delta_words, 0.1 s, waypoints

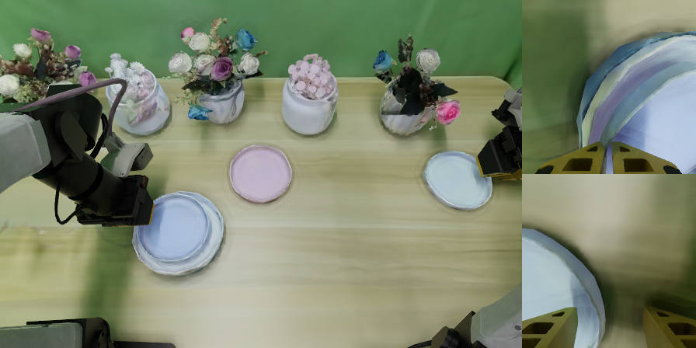R 407 571 311, -27 96 0, 96 27 1, 39. L -195 543 216, 27 96 -1, 96 -27 -7, 2. Camera 589, -1 88 48, 100 1 0

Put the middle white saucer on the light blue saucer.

R left 6 down 10 near 8 tipnear 1 tipleft 1 open 1 L right 2 down 4 near 2 tipnear 1 close 2
